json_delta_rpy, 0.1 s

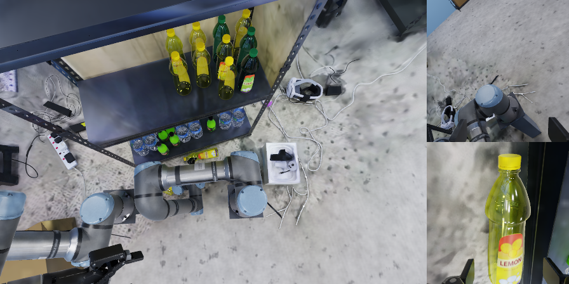R 272 -43 118, 61 -33 -72, 79 14 60, 75. L -138 19 1138, 4 -77 -64, -83 33 -45, 87. Camera 3 -151 1677, 26 -1 -97, -4 -100 0

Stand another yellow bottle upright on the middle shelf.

{"right": {"position": {"x": 5.4, "y": -3.3, "z": -5.4}, "rotation": {"roll": -0.2, "pitch": 0.4, "yaw": -0.3}, "grip": 0.85}, "left": {"grip": 1.00}}
